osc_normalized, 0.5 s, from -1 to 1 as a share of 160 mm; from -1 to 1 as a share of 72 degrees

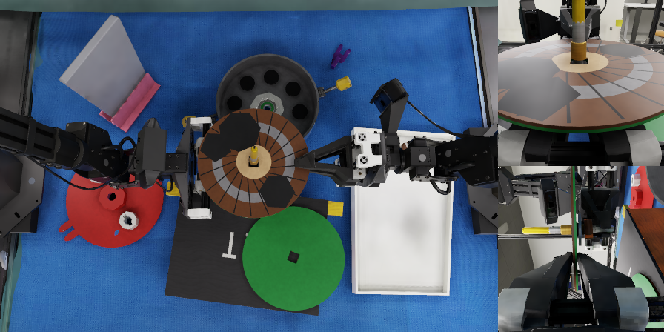R -1 -72 173, -1 100 1, -1 1 -100, 4. L -1 3 137, 1 -100 1, -100 -1 1, 7. Camera -141 -7 792, 21 2 -98, 1 -100 -2

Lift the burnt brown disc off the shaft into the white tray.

[-0.001, -0.004, 0.076, -0.011, 0.000, 0.002, 1.00, -0.001, 0.000, 0.002, 0.000, 0.000, 0.000, 1.00]
